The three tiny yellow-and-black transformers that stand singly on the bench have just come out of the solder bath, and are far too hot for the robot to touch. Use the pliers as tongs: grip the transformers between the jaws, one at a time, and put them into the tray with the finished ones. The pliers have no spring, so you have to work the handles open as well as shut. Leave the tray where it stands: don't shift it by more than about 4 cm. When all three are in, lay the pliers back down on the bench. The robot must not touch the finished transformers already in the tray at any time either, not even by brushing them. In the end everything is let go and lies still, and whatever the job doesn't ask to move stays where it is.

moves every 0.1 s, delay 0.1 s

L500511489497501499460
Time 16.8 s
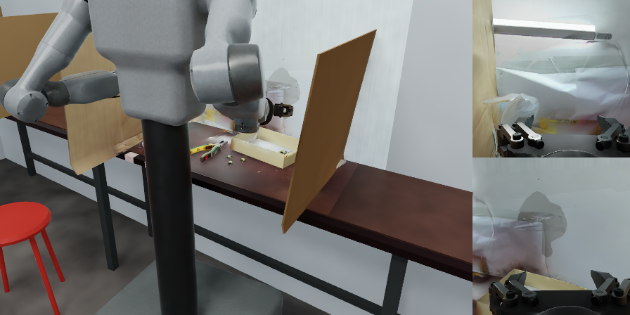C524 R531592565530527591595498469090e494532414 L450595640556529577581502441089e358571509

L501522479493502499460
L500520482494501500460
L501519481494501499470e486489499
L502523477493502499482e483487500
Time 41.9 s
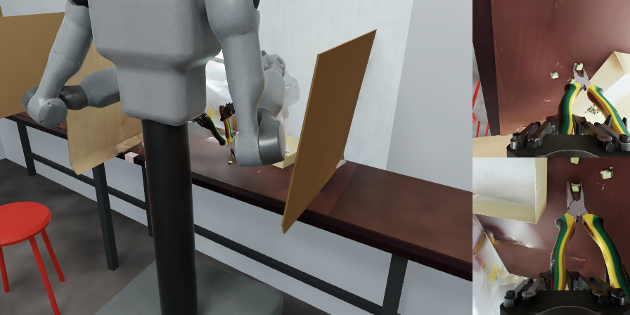C524 R486613602453567557439523424023e511588473 L478617584574566486534482592022e362580527

R493502494 L501499506
R493503494 L500499506
R493502495 L500499506
R493502495 L500499506
R493502495 L500499506
R493502495 L500499506
R493502495 L500499505
R493502495 L500499505
R493502495 L500499505
R493502495 L500499505
R493502495 L500499505
R493502495 L500499505
R495502497496499503490 L498500502503499498490
R496502498495499505490 L497502500505498496490
R497501500495500505490 L495502498505498497490
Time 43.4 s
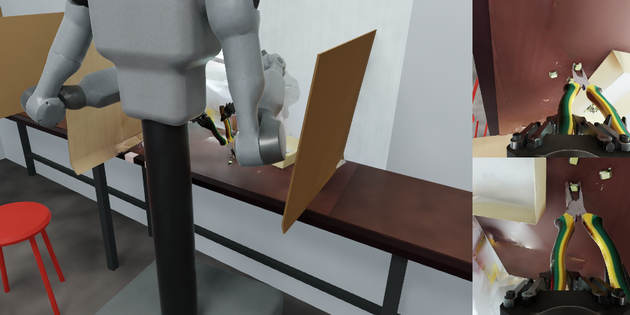C524 R486613601453568556439520424022e512588474 L478617584576564488533479592021e361579526

R499501501495501505490 L494503496504498497490
R500500502496501503490 L495502497502499498490
R500499502498501502490 L494501497503499498490
R498497504499501502490 L493501498505499497490
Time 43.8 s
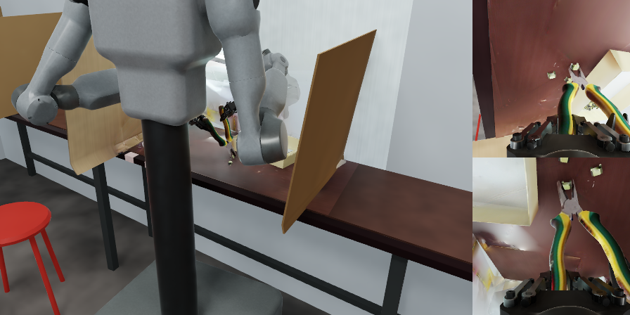C524 R486613602450569552437512423021e513589477 L477618583579561493529473592021e359576520

R498498502 L494501498503499498490e500494485
R499499501 L496500500e503499491
L498500500
L498500500
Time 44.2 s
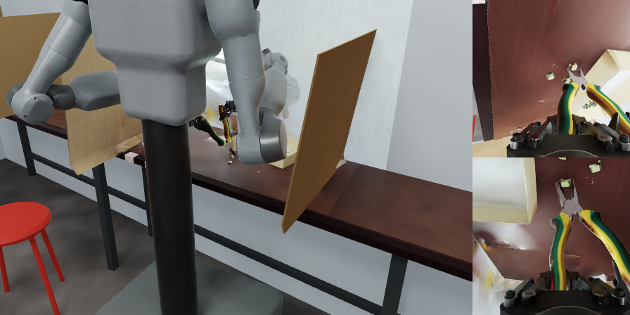C524 R485613602449568552436511424021e513589479 L475618582580560496528469591021e359575516

L498500500
L498500500
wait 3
R501501502499499500490 L499501503498501502490
R500503504 L500501506496501503490
R500503506 L501501509496501504490
R500503503 L500501505497500502490
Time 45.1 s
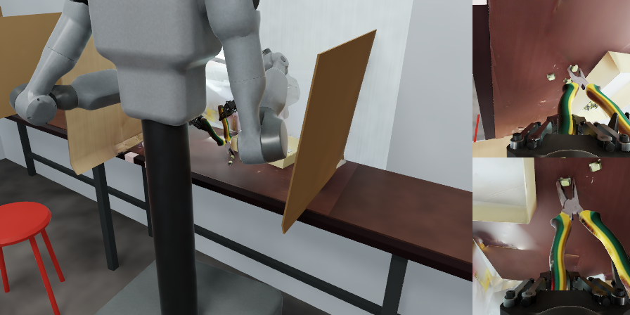C524 R485613603448569551437509423021e513589480 L475617584579561493530473592021e359576519

R501502502 L500501502
hold
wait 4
R499501499500499499490 L500500502498501502490
R497501499501499498490 L500498505496502504490
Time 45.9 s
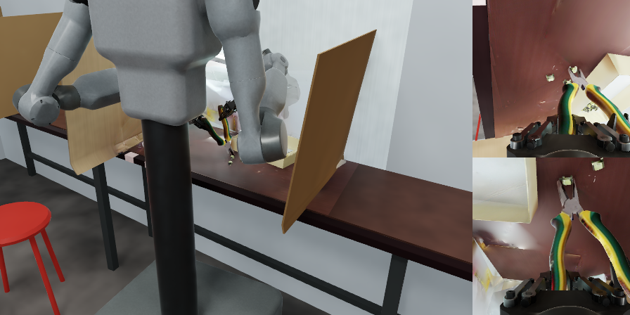C524 R484614604448568551437510423021e513590480 L475617585578562492530475592021e360577521

R498500499 L500498504497502503490
R498500497503498497490 L502498504498501502490
R497500495505497496490 L503498505498501502490
R496501494504498496490 L504498506
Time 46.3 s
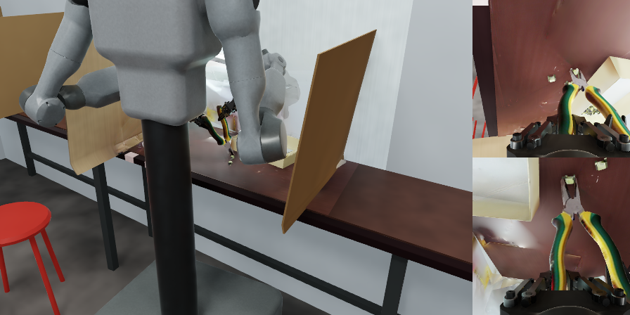C524 R484614604449568553439515422022e513589479 L475617586575565487532481593021e361580527

R495501494 L503498505
R494500494 L502498504e498501507
R493500494 L501498504e498500506
R493500494 L501498504
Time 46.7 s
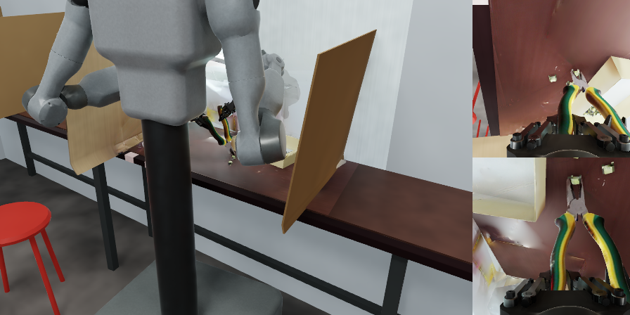C524 R485614604452568555440520423022e512589477 L476617586574565485534483593021e362580529

R494500495 L501498505
R494500496 L501498505
R494500496 L501498505
R494500496 L501497505
R494500496 L501497505
R494500496 L501498505
R494500496 L501498506
R494500496 L501497506
R494500496 L501497505
R494500496 L501498505
R494500496 L501498506
R492490491502499499490 L499489501503501498490
R490480486504500497490 L496481496505502496490
R485464478508503494490 L492468490509503492490
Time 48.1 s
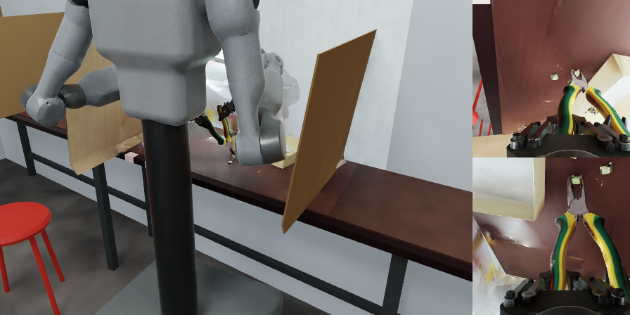C524 R484612602453568556440522423022e511588474 L475615585575564484535481592021e360579528

R483454473510505491490 L489460486512505489490
R486470480506502495490 L493472492508503493490
R490489491e489497490 L498488500503500497490e499497492
R493499497e491501499 L501496505e504501496
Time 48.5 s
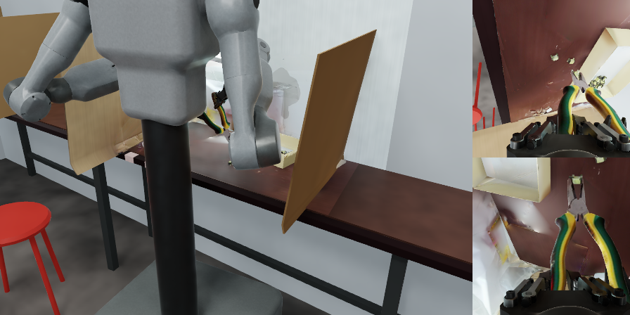C524 R481599595463566565439535429022e508585463 L472605579580559486538469587021e354574522

R494499497 L501496506
R494499497 L502496505
R495499497 L502496506
R495499497 L502496506
R495499497 L502496506
R494499497 L502496506
R494499497 L502496506
R495499497 L502496506
R495499497 L502496506
R494499497 L502496506
R506492503503495500490 L515491511505495499490
R517486509506491499490 L529485516508491498490
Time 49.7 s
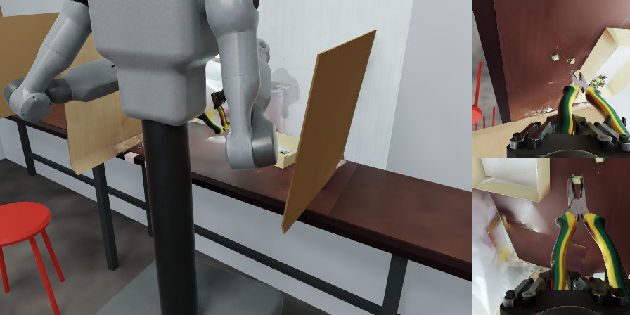C524 R482599596463566565440536429022e507586464 L472605579580559487537469587021e355574520

R514488506504493500490 L524486514506492497490
R514497507506496497490 L523497515508495493490
R517504511510496493490e505495489 L527506520512497491490
R514508507507497495490e502495489 L523508516509498493490
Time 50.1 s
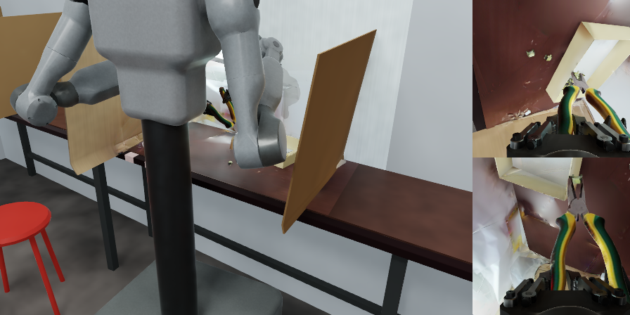C524 R489596601461560569447547429022e511586466 L482604585584555500528457586021e360577518

R514510510503499497490 L521508518505499494490e505509517
R516512517502501497490 L524508525504500494490e508513528
R517513520501501496490 L524509528503501494490
R512518520496502498490 L518512528498502496490
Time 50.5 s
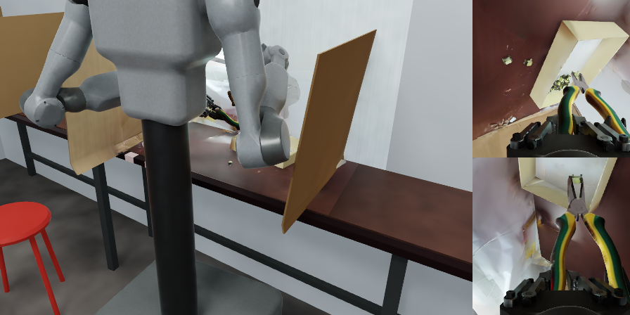C524 R497600606465559573451555432022e513586468 L490609591587549503525450583021e364580524

R509524522492504500490e497511534 L514515528493503498490
R507525524491504501490e496511539 L512516530492504499490
R504520520492503502490 L509512527494503499490
R501516516492502502490 L507508522495502500490
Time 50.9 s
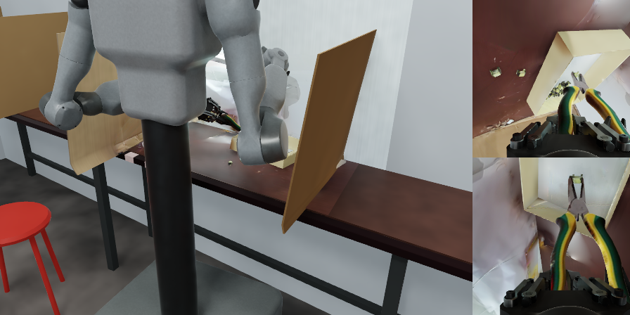C524 R502608614470565570448550431022e513589478 L494617598588547494529458586021e370585535

R501509511492504506490 L502509508503498495490e509502491
R503501510492506510490 L498510498510495489490e498496467
R501491503495504507490 L496499491506496492490
R500482501499502503490 L497486492502499497490
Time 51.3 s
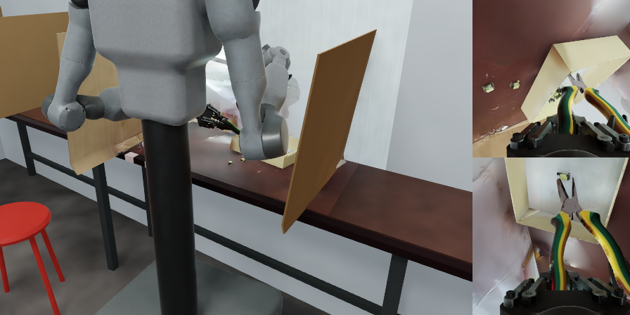C524 R504613618469572562440536429021e514590487 L494622601591541497524453585021e372586533

R493467492507504499490 L493472491506503497490
R487459483513506496490e481498460 L486466487510507497490
R486467474511504502490e480495455 L485472477509505502490
R489479470506501508490 L487480469507501506490
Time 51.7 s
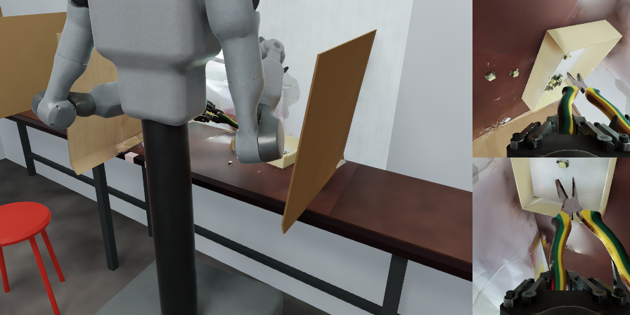C524 R500602614473566570436542435021e511590481 L490613597592539497526445579021e366583529

R495489479502500508490 L492488476504499505490
R497490481500499510490 L494488476502498506490
R498489479498498514490e507494486 L493486471502496508490e484484479
R494498479495499513490e510494487 L489494470499497506490e480480480
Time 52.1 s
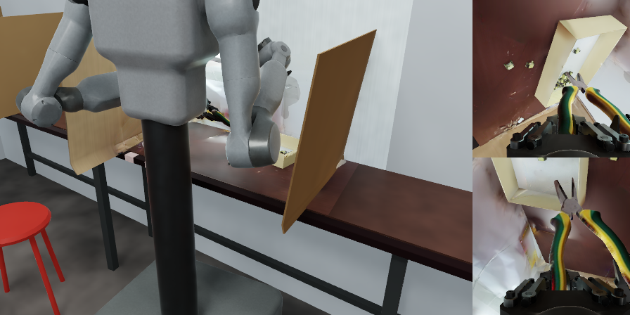C524 R498598605465561571433536435021e507588471 L486609589588547501530444577021e361578521

R492508484493500509490 L487502474497499503490
R492511488493501506490 L488506480496500502490
R496506494496501504490 L493502487
R497506498497500502490 L495504492498500500490
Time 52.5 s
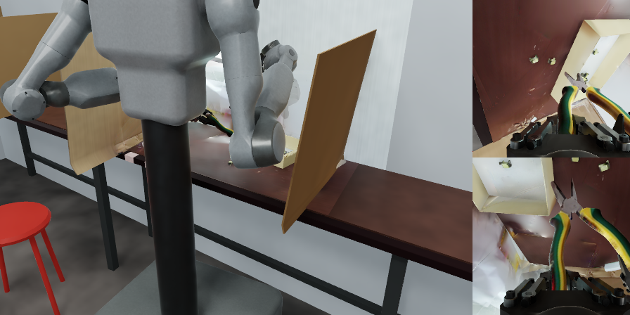C524 R494600597455562564429519432021e509587468 L481610578584554502531449580021e355571514

R498509499497500502490 L496506494
R498509500 L497507494499500500490
R499507500498501501490 L498505495499500500490
R499506500 L498504496e494496502
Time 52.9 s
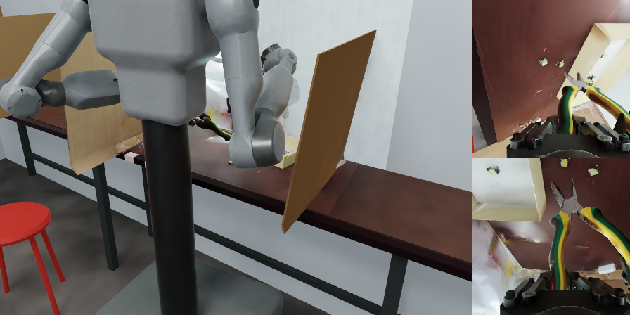C524 R493604596453564561429514431021e509587467 L479613576584554501530451582021e353569512

R499505501499501500490 L499503496499500499490e494497503
R499506501498500501490 L499504496498500499490
R500506501 L499504496
R500502501 L500501497
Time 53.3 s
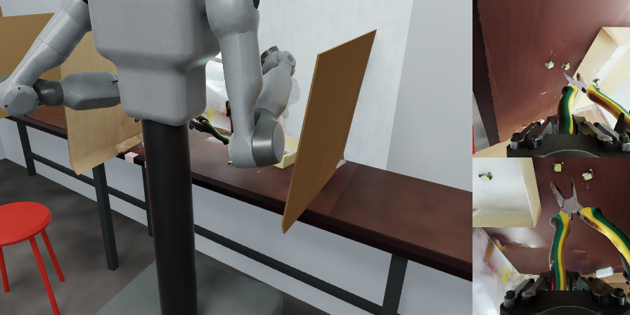C524 R492607595453565559429512431021e509587467 L478616575584554501530452583021e352568512

L500499498
R502498502 L501497499
R502498503 L501497499
R502498503 L501497499
R502498503 L501497499
R502498502 L501497499
R502499502 L502498499
R502499501 L501498498
L501498498
L501499499
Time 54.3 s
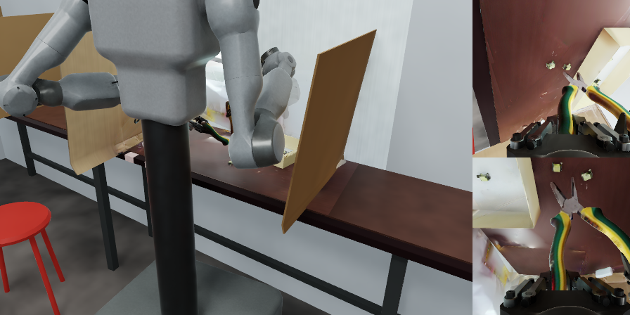C524 R492608595452565559429511430021e509587467 L478616575584554501530452583021e351567512

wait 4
R502506502500498501490 L505505499499497502490
R504512503500495502490 L509509499499495504490
R504510501499496502490 L507507499499496503490
R504508500500498500490 L506506499499499501490
R503509499 L506507501498501501490e500506512
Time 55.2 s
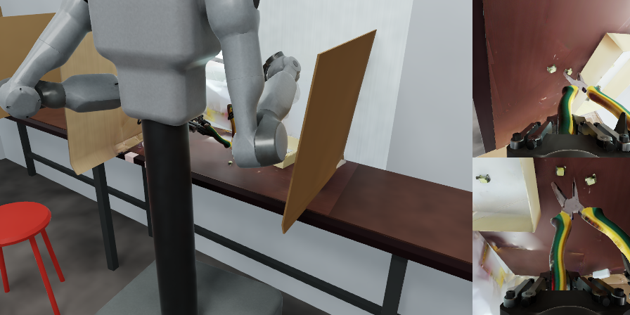C524 R493611596449564557432510428021e511587469 L480619575582557504528454584021e354569510

R503508499501500499490 L505507500e498505513
R501505498501499499490 L504502501497500502490
R500503498500498500490 L504498502495500504490
R500501499500498500490 L505496504495500505490
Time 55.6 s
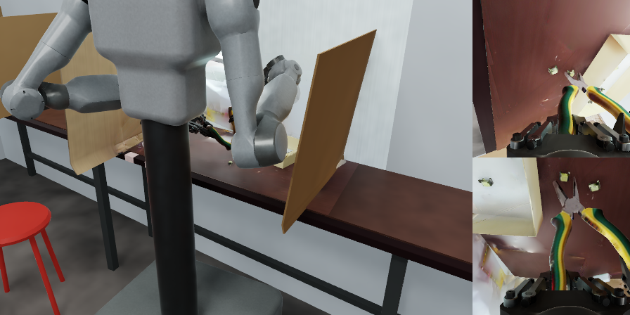C524 R494613596449564558433512427021e510587468 L481620576581559501530458586021e355571514

R500501499501497499490 L506495504495500505490
R499501499501497499490 L505495504495500505490
L503497502497500503490e501505512
L502499500e497500506
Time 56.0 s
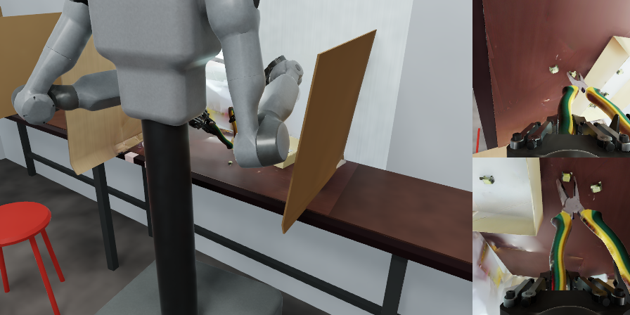C524 R494613596448563557435514425021e512587469 L483619577576564497533466588021e359576519

R499501499
R499501499
R499501499
R499501499
hold
